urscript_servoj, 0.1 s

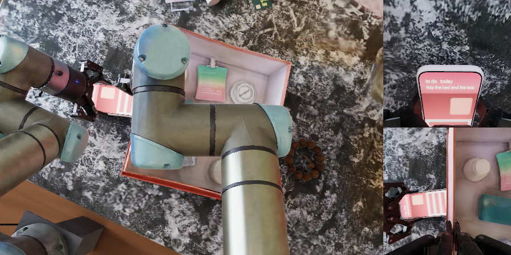R joints 114 -78 101 -116 -79 -166, 440 146 183, -4 19 -98, 18 -96 -19, 4. L joints 90 -77 138 -159 -115 71, 418 272 25, 13 -41 -90, 95 31 0, 78. Camera 305 -24 959, 15 7 -99, 42 -91 0
servoj([1.9817, -1.3596, 1.7551, -2.0201, -1.3733, -2.9007]) # right
rq_move(242) # right
servoj([1.5771, -1.3478, 2.4023, -2.7734, -2.0063, 1.2367]) # left
rq_move(27) # left

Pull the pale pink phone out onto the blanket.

rq_move(255) # right
servoj([1.6171, -1.3464, 2.3918, -2.7474, -2.0121, 1.2802]) # left
rq_move(144) # left
